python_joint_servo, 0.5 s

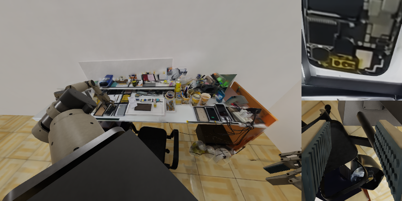R joints 36 113 85 35 -147 -94 -81, 404 -154 321, -23 24 -94, -97 -13 21, 30. L joints 56 16 -44 -29 73 -64 17, 271 879 26, 18 0 -98, -62 77 -12, 72. Base. Head 46 43. Camera 103 39 712, 49 57 -66, 72 -70 -7
right.servo_j([0.632, 1.965, 1.477, 0.617, -2.561, -1.634, -1.417])
right.gripper.move(0.030)
left.servo_j([0.969, 0.277, -0.762, -0.509, 1.276, -1.111, 0.289])
left.gripper.move(0.072)
base.move(0.000, 0.000, 0.000)
head.move(0.799, 0.751)

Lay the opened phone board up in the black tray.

left.servo_j([0.967, 0.280, -0.762, -0.505, 1.276, -1.113, 0.298])
left.gripper.move(0.066)
base.move(0.000, 0.000, 0.001)
head.move(0.797, 0.751)
